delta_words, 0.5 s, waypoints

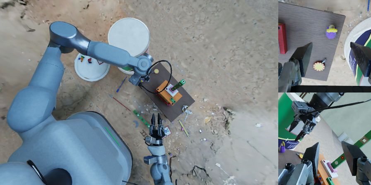R 94 807 -13, -4 -2 100, 67 -74 1, 36. L 24 949 232, 4 100 3, -79 1 61, 59. Camera 1205, 0 99 14, 100 0 0

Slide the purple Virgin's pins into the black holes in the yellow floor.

R left 1 tipaway 0 open 1 L left 6 down 61 near 1 tipleft 1 close 23
